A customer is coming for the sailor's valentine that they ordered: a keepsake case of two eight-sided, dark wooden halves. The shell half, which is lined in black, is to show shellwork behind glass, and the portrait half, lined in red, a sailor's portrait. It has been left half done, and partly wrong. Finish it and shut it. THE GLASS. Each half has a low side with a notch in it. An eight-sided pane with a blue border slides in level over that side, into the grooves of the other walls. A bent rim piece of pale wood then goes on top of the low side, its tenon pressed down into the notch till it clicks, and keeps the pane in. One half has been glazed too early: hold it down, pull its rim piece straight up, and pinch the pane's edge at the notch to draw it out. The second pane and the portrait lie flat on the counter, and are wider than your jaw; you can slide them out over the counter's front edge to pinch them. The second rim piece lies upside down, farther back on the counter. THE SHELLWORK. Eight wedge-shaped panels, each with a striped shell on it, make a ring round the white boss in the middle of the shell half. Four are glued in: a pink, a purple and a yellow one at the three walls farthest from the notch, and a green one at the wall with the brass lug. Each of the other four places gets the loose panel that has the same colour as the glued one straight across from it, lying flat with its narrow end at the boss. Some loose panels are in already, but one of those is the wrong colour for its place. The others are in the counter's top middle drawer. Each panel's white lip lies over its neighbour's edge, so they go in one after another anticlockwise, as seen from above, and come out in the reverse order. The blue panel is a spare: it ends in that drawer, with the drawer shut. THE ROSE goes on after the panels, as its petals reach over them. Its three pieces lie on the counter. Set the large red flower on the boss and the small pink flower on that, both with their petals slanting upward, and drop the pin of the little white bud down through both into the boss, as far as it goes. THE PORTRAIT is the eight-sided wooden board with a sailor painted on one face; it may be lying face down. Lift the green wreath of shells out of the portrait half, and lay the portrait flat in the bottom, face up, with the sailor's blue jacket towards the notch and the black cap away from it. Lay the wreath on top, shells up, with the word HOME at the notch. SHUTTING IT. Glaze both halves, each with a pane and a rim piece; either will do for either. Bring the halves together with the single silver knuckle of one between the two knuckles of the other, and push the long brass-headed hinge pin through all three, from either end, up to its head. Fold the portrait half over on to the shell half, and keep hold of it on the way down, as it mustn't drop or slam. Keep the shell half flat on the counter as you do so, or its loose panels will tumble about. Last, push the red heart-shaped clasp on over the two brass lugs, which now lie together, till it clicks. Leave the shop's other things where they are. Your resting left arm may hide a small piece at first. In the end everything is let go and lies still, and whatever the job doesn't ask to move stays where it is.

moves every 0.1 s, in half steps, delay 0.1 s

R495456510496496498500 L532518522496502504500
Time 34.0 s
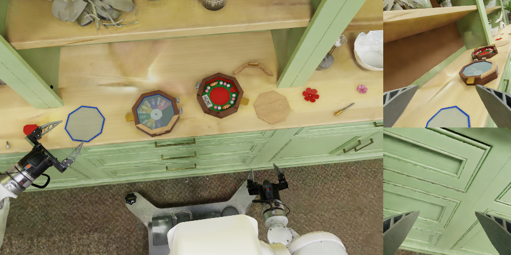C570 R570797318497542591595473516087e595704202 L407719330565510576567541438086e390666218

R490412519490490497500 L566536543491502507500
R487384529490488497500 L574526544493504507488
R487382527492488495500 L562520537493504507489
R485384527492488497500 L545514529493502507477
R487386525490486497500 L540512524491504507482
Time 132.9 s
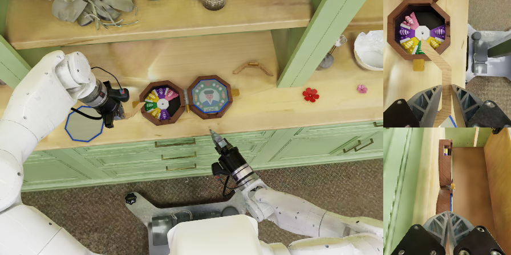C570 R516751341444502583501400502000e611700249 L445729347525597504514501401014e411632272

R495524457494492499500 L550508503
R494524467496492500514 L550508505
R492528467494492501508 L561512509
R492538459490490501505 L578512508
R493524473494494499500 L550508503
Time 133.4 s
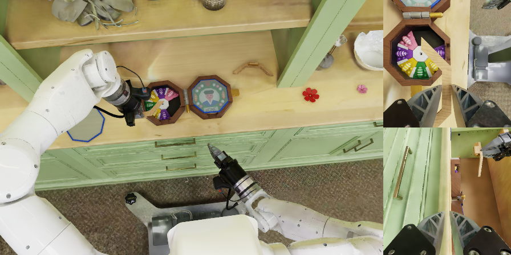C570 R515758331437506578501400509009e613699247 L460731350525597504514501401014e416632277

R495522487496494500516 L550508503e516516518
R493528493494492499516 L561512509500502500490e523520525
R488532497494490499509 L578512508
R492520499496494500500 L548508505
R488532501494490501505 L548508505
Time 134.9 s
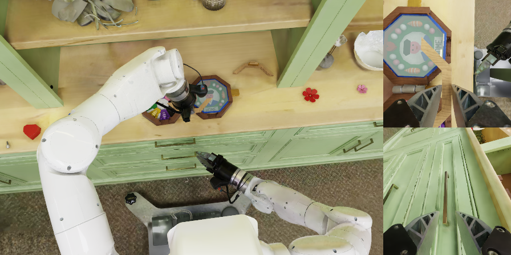C570 R504785331418518555498404529027e601707257 L501738355525597504512501401014e440640292

R493510527 L544508503
R491508525 L534506504e523520509
R489510529 L536506506e525520507
R486508533 L542506503
R493504523 L528504501
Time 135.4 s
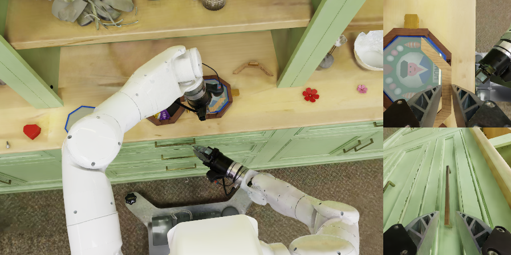C570 R501788338418519554498404529027e594710260 L512740357525597503511500401014e449644295

R490502517 L520502500
R486502515 L518502500
R484500514 L516502500
R491500509 L510502499
R491502509 L504502498
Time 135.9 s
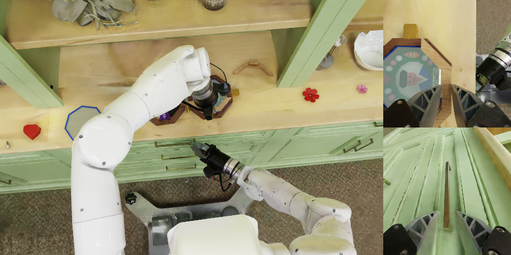C570 R498789341418518555498404529027e590711262 L517740358525597503511500401014e453646296

R489504509
R487502511
R487502511
R493500507
R498500504
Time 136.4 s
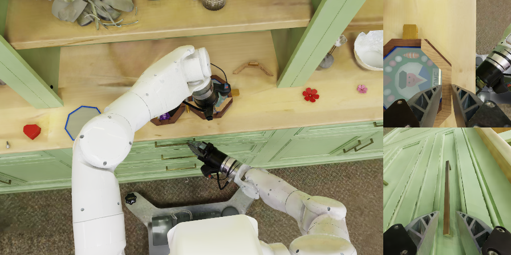C570 R496789343418518555498404529027e588712263 L517740358525597503511500401014e453646296

hold
hold
R500498504
R500498504
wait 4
L504502498503502494490
L508504499505502489490
L506506499506500485490
L506506499506500485490
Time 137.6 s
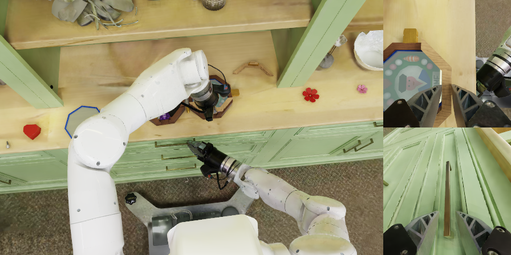C570 R496789343418519554498404529027e588712264 L518741358531595505511502401014e450647295

L502510498503500492490
L500512498
L502512498
L502514500
L496510502
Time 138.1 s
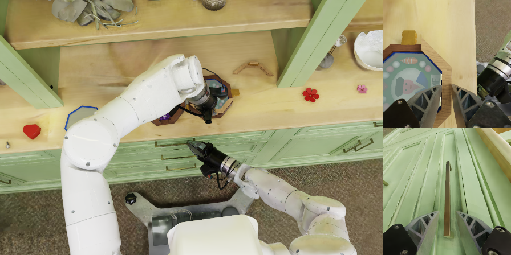C570 R496789343418519554498404529027e588712264 L519743357535593506511503401014e446649295

L492504501
L490504501
L488504501
L492506501501502508490
L496510502498502516490
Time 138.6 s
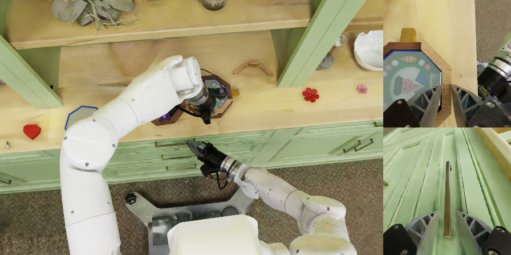C570 R496789343418519554498404529027e588712264 L518744357535593506511503401014e446649295

L504510502498500518490
L504512502500500518490
L504514502501502510490
L502516502
L500520502
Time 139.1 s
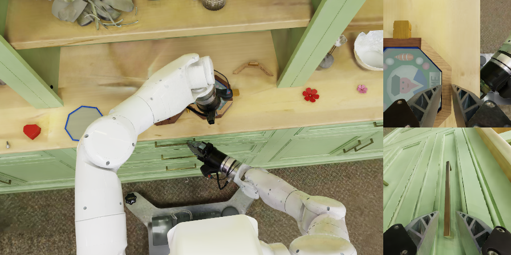C570 R496789343418519554498404529027e588712264 L519747357524597505511503401014e454649296

L498520500
L498516500
L500500500
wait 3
L500502500500500500514
L500502500500500500513
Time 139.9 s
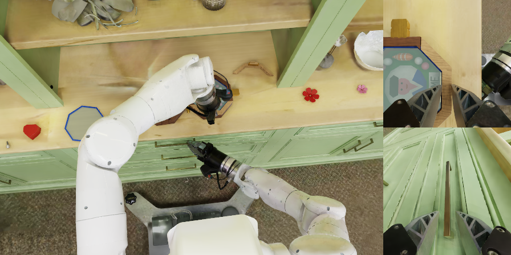C570 R496789343418519554498404529027e588712264 L519748358524597505510503401014e455650296

L500502500500500500510
hold
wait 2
L496472500
L496442502500496500500
L481440504500480500500
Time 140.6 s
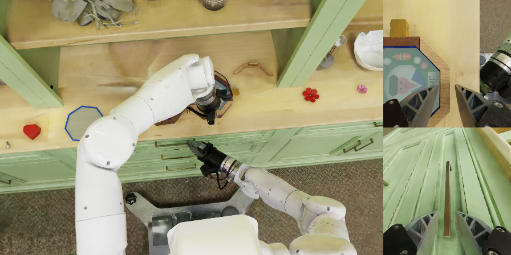C570 R496789343418519554498404529027e588712264 L518745357524597505511502401025e453649296

L470460503498466500500
L454484499496452500500
L450494501496444500500
L448500496494444499500
L448500494494444497500e475448487
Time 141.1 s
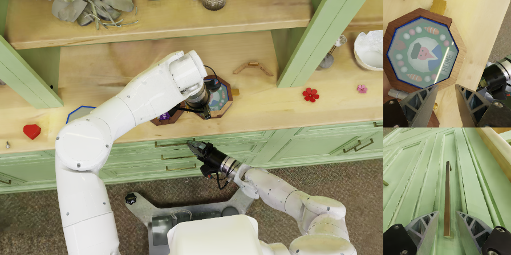C570 R496789343418519554498404529027e588712264 L508739358519597511548500412025e443646294

L432496501498438504500e477442485
L423496504497434506500e473458485
L424496498495432506500
L426496498494432503500
L432500497494436501500e493460487
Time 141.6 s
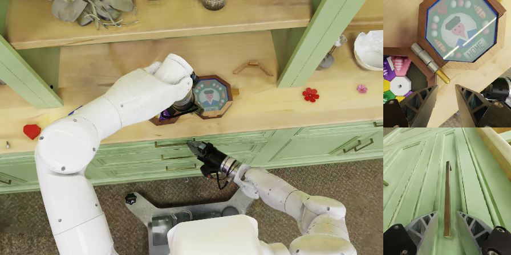C570 R496789343418519554498404529027e588712264 L494740357511598516586499448025e438638291

L436502499496440504500e499464490
L438506499497444506500
L444512498498446502500
L452512499496454502500
L460508500496462502500e476526497
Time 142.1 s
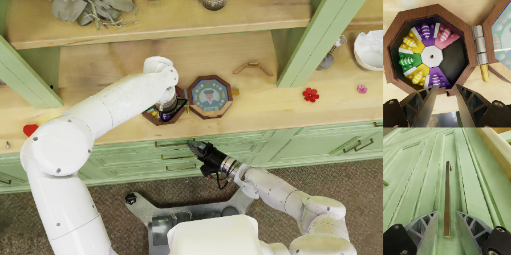C570 R496789343418519554498404529027e588712264 L478743357501599515600500499025e436634289

L477504504500476500500e472534497
L492504499498484496500
L500500500500494498500
Le494508499
L502498502e494508499
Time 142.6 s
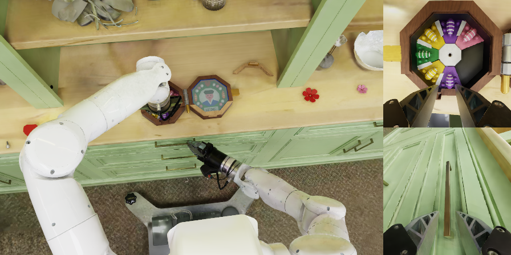C570 R496789343418519554498404529027e588712264 L473744357497599514599501515025e432638289

L504498500
L502496502
L502496502
L502496502
L502496502
hold
R500498502500498500473
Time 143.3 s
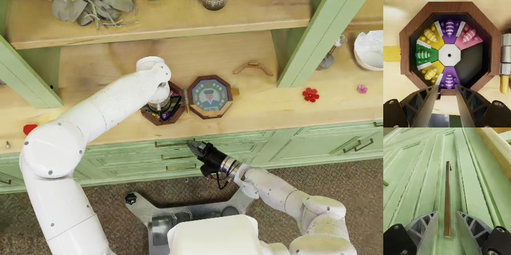C570 R496789343418519554498404529027e588712264 L473744357498599514599500515025e432639289

R500498504500498500473
R500502500500500500486
R500496502502500500492
R500498502500500500492
R500498502500500500492
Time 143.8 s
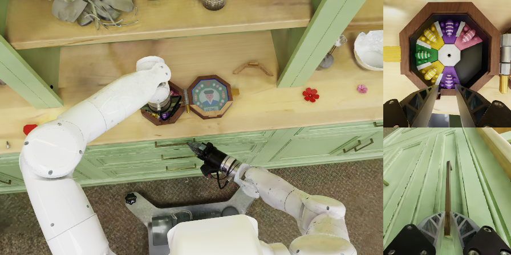C570 R496790343418519554497404529009e588712264 L474744357498599514599500515025e432639289

R502498486
R503498472
R506498444
R506498426
R504498446
R504498446
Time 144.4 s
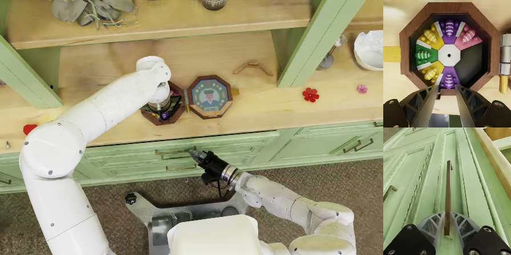C570 R497790334418519554497404529009e593711259 L474744357498599514599500515025e432639289

R507498438
R504498442
R505498438
R505498436
R505498440
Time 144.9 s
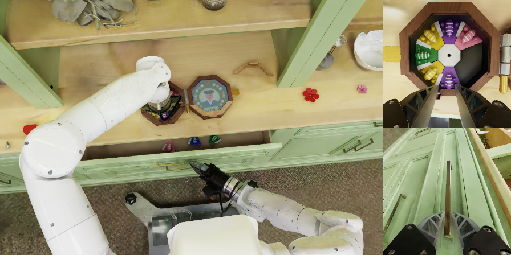C570 R498790321418520555496404529009e598710254 L474744357498599514599500515025e432639289

R505498436
R505498432
R505498440
R505498436
R505498432
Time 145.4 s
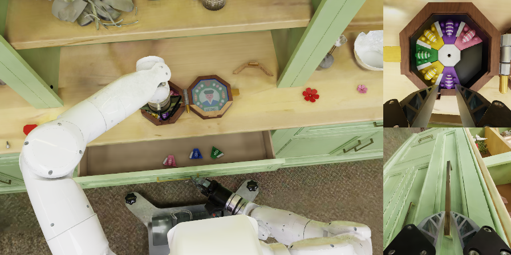C570 R499790307418519554497404529009e602709248 L474744357498599514599500515025e432639289

R505498440
R505498440
R503498450
R503498450
R503498458e505500476
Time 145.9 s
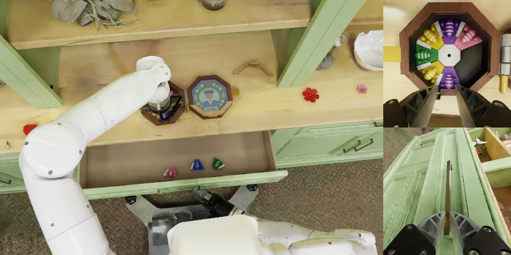C570 R501790295418519554497404529009e604708243 L474744357498599514599500515025e432639289

R502498464e502500478
R501498470
R501498474
R501498476
R501498476
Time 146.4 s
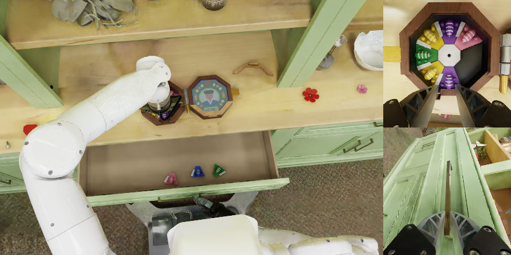C570 R501790289418519554497404529009e604708239 L474744357498599514599500515025e432639289

R500498478
R500498478
R500498478
R500498480
R500498484
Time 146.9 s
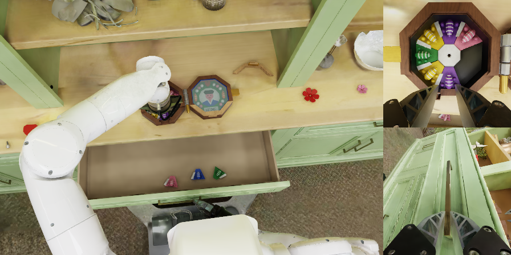C570 R501790286418519554497404529009e605708238 L474744357498599514599500515025e432639289

R499498488
R499498490
R499498490
R499498490
R499498490
R499498490
R499498490
R499498490 L502512500
R499498490 L502524500
R499498490 L502532500e493542505
R499498490 L502530500e490548503
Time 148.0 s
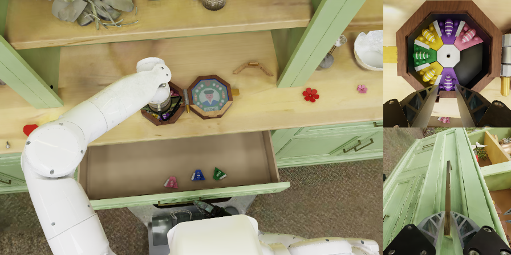C570 R502790286418519554497404529009e605708238 L474746357497599514599500515025e432640289

R499498490 L504522496
R499498490 L504516498
R499498490 L502516500498498500500
R499498490 L502518500e496536500
R499498490 L502518498e490540499
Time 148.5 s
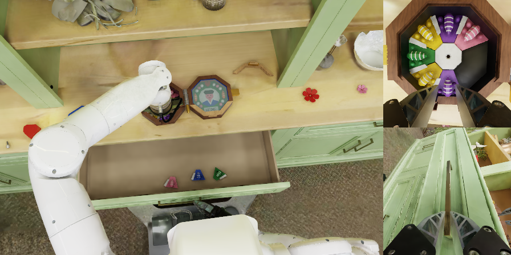C570 R502790286418519554497404529009e605708238 L474750358497599514599500516025e431647290

R499498490 L504516496
R499498490 L502512498
R499498490 L500508500500500500475
R499498490 L502506498500502500475e498512500
R499498490 L502504498500502500488
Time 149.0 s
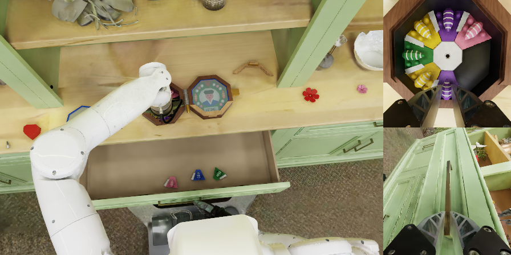C570 R502790286418519554497404529009e605708238 L474753358498599513599500516013e430652290

R499498490 L500504498500500500488
R499498490 L500504498500500500488
R499498490 L500504496
R499498490 L500504498
R499498490
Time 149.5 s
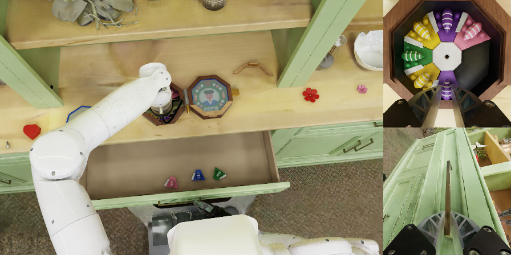C570 R502790286418519554497404529009e605708238 L474753358498599514599500516013e430652289

R499498490 L500502498
R499498490
R499498490
R499498490
R499498490
R499498490 L500486498
R499498490 L500470498
R499498490 L499444506
R499498490 L501426510e490488495
R499498490 L477436506e471496485
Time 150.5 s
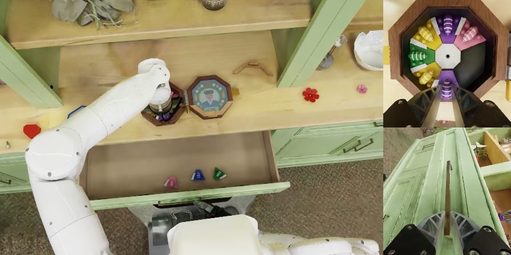C570 R502790286418519554497404529009e605708238 L474746357497599513599501516013e428650289

R499498490 L458456493500502498490
R499498490 L435480483
R499498490 L432488482502502500490
R499498490 L428496480
R499498490 L455496489
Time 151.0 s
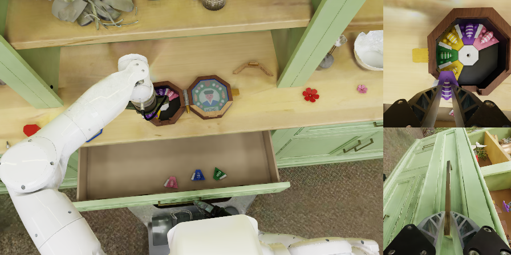C570 R502790286418519554497404529009e605708238 L461740354498599513599500514013e418649283

R499498490 L455500491502502498490
R499498490 L445506484e462512466
R499498490 L428510480500502500490
R499498490 L444522482
R499498490 L455528489
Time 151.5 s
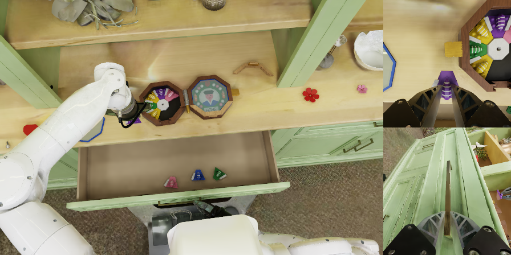C570 R502790286418519554497404529009e605708238 L447742350499599513599500511013e409651275

R499498490 L465528488
R499498490 L473522491500502500490
R499498490 L483514494
R499498490 L490514497
R499498490 L496516500
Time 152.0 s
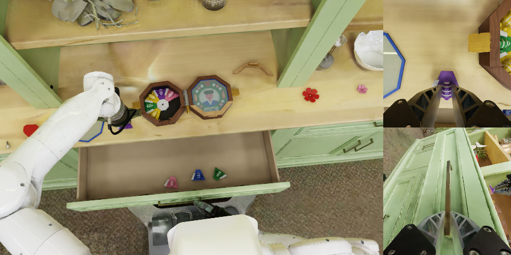C570 R502790286418519554497404529009e605708238 L440748348499599513599500510013e406654271

R499498490 L498516500
R499498490 L498512502e502492504
R499498490 L498510504e504488504
R499498490 L495506506
R499498490 L495506506
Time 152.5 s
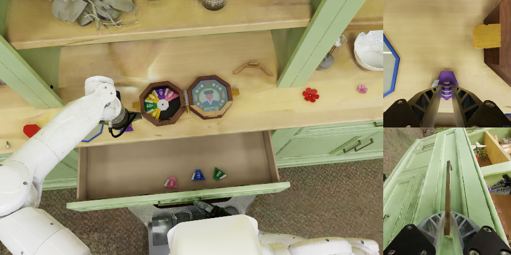C570 R502790286418519554497404529009e605708238 L440753347499599512599499510013e406654271

R499498490 L497506506
R499498490 L500502504
R499498490 L500498504
R499498490
R499498490
R499498490
R499498490
R499498490
R499498490
R499498490 L500498502502500500514
R499498490 L500498502502500500512
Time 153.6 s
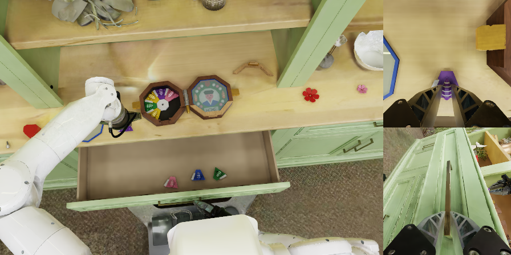C570 R502790286418519554497404529009e605708238 L439754347499599513599500510014e406654272

R499498490 L502500498500500500509
R499498490
R499498490
R499498490
R499498490 L502466500
R499498490 L502432502500502500500
R499498490 L524428517502522500500
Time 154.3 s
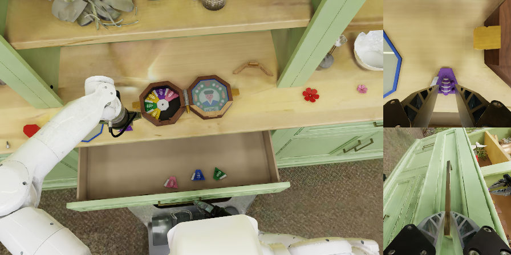C570 R502790286418519554497404529009e605708238 L440750347499599513599500510023e407652272

R499498490 L545442527502538500500
R499498490 L565466533500548500500
R499498490 L568480538502554500500
R499498490 L559496535500554504500
R499498490 L553504534499556506500e585442550
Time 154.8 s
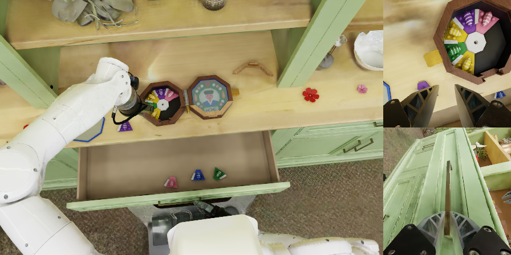C570 R502790286418519554497404529009e605708238 L454740354506599513596498474023e415642278

R499498490 L545514529499550506500e572476542
R499498490 L542522523500540504500
R499498490 L525518515500524502500
R499498490 L515514508500512500500
R499498490 L506508505e523486507
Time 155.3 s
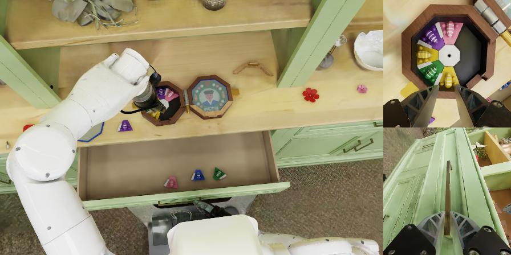C570 R502790286418519554497404529009e605708238 L465742360508599511582499443023e429636287

R499498490 L500506500e520484504
R499498490 L492500499
R499498490
R499498490
R499498490
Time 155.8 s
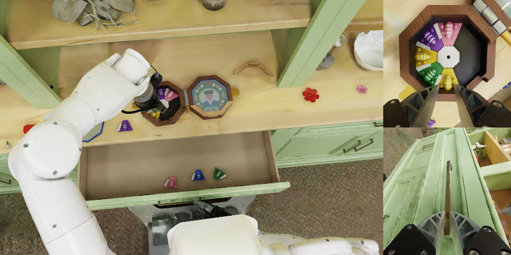C570 R502790286418519554497404529009e605708238 L465743360508599511581500442023e431635288

R499498490
R499498490
R499498490 L500512500
R499498490 L502524498
R499498490 L500532496
R499498490 L500528496e525494509
R499498490 L498520498e529486509
R499498490 L492514499
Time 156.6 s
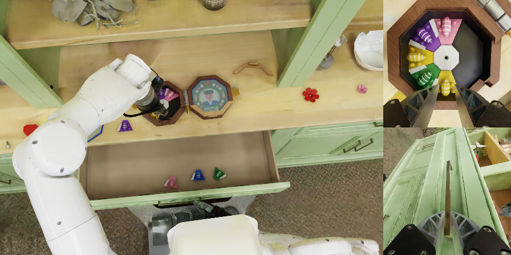C570 R502790286418519554497404529009e605708238 L466749359509599511581499442023e433636289

R499498490 L496514500
R499498490 L500516498
R499498490 L500518498e519498506
R499498490 L500514498e523494507
R499498490 L496508500
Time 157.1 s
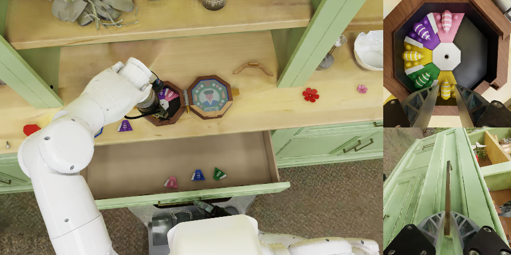C570 R502790286418519554497404529009e605708238 L466752359509599511581499442023e436635290

R499498490 L498504500500500502477
R499498490 L502502500500500500477
R499498490 L500502500500500500488
R499498490 L500502500500500500488
R499498490 L500502498500500500488
R499498490
R499498490
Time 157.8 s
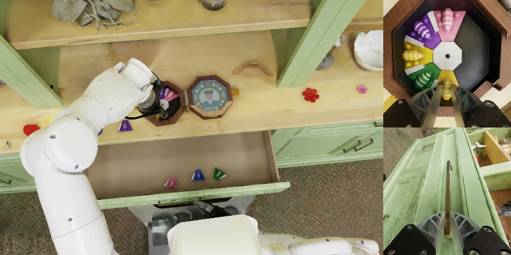C570 R502790286418519554497404529009e605708238 L465753359508599511581500442013e438634290

R499498490
R499498490
R499498490
R499498490
R499498490
R499498490
R499498490 L500486500
R499498490 L502470500
R499498490 L502442504
R499498490 L503426506
R499498490 L479438512500486500490e509458487
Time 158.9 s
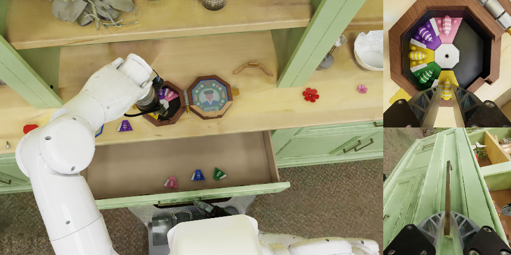C570 R502790286418519554497404529009e605708238 L466746359508599511581500442013e437631289

R499498490 L454460513500472500490e505468489
R499498490 L418484515502456502490
R499498490 L402494515502444502490
R499498490 L394506513500442502490
R499498490 L400512513500444500490
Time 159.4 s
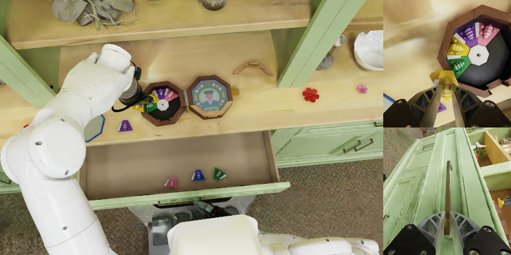C570 R502790286418519554497404529009e605708238 L450739362504599514596500474013e435626286

R499498490 L409538508500448500490
R499498490 L415560507500454502490e496542514
R499498490 L450564501498474502490e502544516
R499498490 L478554500498492502490
R499498490 L500532502
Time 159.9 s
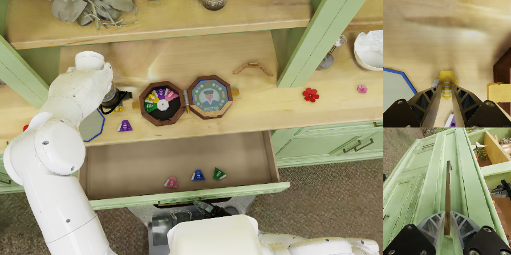C570 R502790286418519554497404529009e605708238 L431750364498599514600501509013e432633288

R499498490 L502516502
R499498490 L502502504
R499498490
R499498490
R499498490
R499498490
R499498490
R499498490
R499498490
R499498490 L500500502500500500514
R499498490 L500500502500500500512
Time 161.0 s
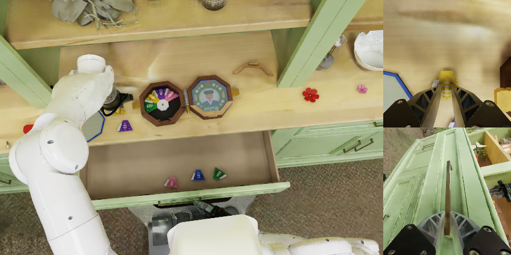C570 R502790286418519554497404529009e605708238 L431753364498599513600500510014e433636289

R499498490 L500502498500500500509
R499498490 L500502496
R499498490
R499498490
R499498490 L500466500
